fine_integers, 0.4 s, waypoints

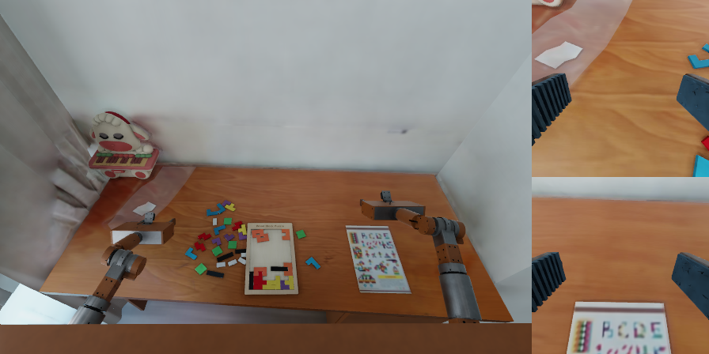R 587 -397 132, 72 0 -69, 0 -100 0, 88. L 535 384 91, 74 -1 -68, -1 -100 0, 88. Base. Camera 58 -1 885, 66 0 -75, 0 -100 0
58692,-39686,13209,-28870,61,-12314,8800,53492,38392,9090,28729,-175,12613,8800,0,0,0

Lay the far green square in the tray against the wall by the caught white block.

58621,-39714,13130,-28887,59,-12283,8800,53504,38323,9127,28712,-161,12618,8800,1954,-452,13
